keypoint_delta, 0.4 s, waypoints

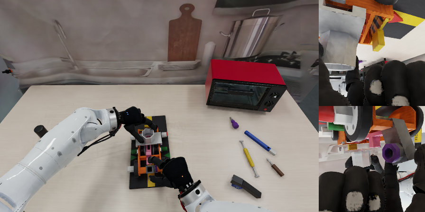R -37 594 250, -88 46 11, 8 38 -92, 35, tips -12 -131 195, -3 -180 191, -4 -127 90, 6 -125 86, 10 -127 69. L -63 584 389, 39 86 -32, 65 0 76, 44, tips -36 129 192, -29 182 186, -11 134 94, -1 132 79, 10 126 67. Camera 699, -1 73 68, 100 2 0

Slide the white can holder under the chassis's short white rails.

R491505502500503494500499503t501500500i500501500m500500500l500500500 L499499501472501466528501533t500500500i500500500m500500500
